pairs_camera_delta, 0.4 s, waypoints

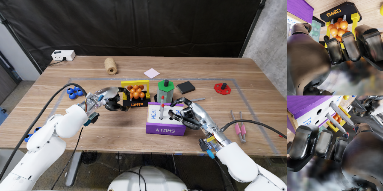R 110 55 597, -92 -9 37, -33 67 -66, 25, tips -21 -143 240, -20 -178 240, -3 -138 146, 20 -138 142, 36 -148 131. L -70 32 677, 65 39 65, -8 -82 57, 38, tips -32 143 230, -32 189 231, -6 148 137, 11 154 131, 27 162 117. Camera 631, -1 -68 -73

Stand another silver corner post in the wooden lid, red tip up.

R: position x=+59 y=+9 z=-7 rotation rx=-1.0 ry=+4.5 rz=-8.0 grip=+3 middle middle_x=+0 middle_y=+0 middle_z=+0 | L: grip=+2 thumb thumb_x=+0 thumb_y=+0 thumb_z=+0 middle middle_x=+0 middle_y=+0 middle_z=+0 ring ring_x=+0 ring_y=+0 ring_z=+0
